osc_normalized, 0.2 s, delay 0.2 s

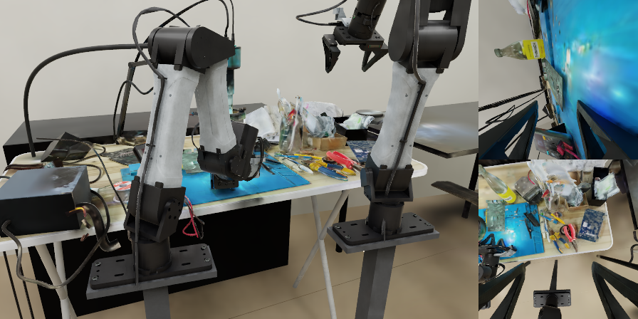R 272 -276 305, 47 0 -89, -2 -100 -1, 98. L 346 49 39, 94 9 -34, -34 4 -94, 58. Camera -534 215 390, 91 -24 -34, -26 -97 0

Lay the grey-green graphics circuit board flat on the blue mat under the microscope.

[0.000, 0.000, 0.000, 0.000, 0.000, 0.000, -1.00, 0.020, 0.005, -0.025, -0.003, -0.007, 0.006, -0.21]
